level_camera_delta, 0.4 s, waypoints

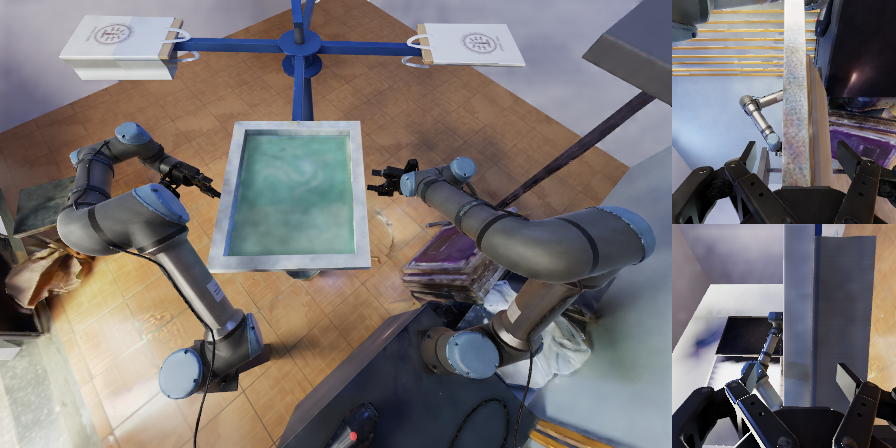R 136 748 504, -99 -3 12, -3 100 0, 88. L -389 749 455, 89 -3 -46, 2 100 -2, 87. Camera 1654, 2 91 41, 100 -2 0

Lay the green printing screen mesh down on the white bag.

R510500500500502500500 L492501504500500500500
